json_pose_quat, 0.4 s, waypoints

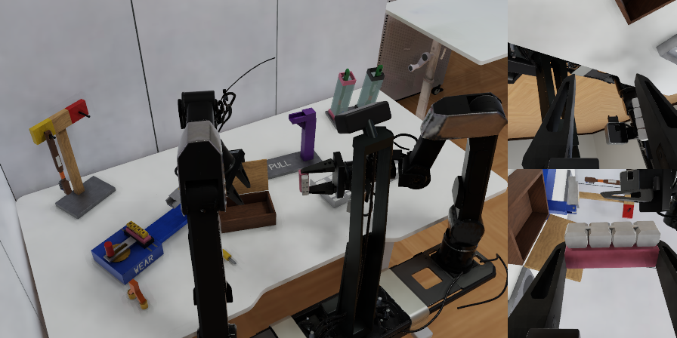R 204 -5 155, 37 92 -9, -7 12 99, 64. L 247 136 150, -20 -41 -89, 67 -72 18, 48. Camera -504 504 922, 68 -36 -65, -48 -88 -1
{"right": {"position": [0.204, -0.005, 0.155], "rotation": [0.164, 0.102, 0.730, 0.656], "gripper": 0.064}, "left": {"position": [0.247, 0.136, 0.150], "rotation": [0.161, 0.913, 0.334, -0.170], "gripper": 0.048}}

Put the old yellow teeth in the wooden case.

{"right": {"gripper": 0.053}, "left": {"position": [0.274, 0.241, 0.135], "rotation": [0.073, 0.957, 0.279, 0.015], "gripper": 0.049}}
